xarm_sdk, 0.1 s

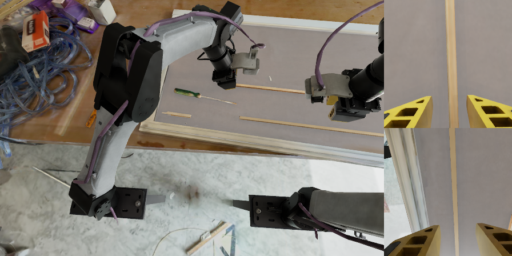R 251 -330 127, -1 1 -100, 100 -10 -1, 32. L 399 -103 25, -5 -46 -89, -99 10 0, 30. Camera 27 -8 545, 35 6 -93, 5 -100 -4
right.set_servo_cartesian([250.7, -330.2, 126.8, -179.4, -0.3, 84.4])
right.set_gripper_position(285)
left.set_servo_cartesian([398.6, -103.5, 24.7, 179.8, -27.7, -95.8])
left.set_gripper_position(274)

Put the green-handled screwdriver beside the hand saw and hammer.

right.set_gripper_position(286)
left.set_servo_cartesian([395.8, -96.3, 53.3, 179.2, -26.9, -95.6])
left.set_gripper_position(281)
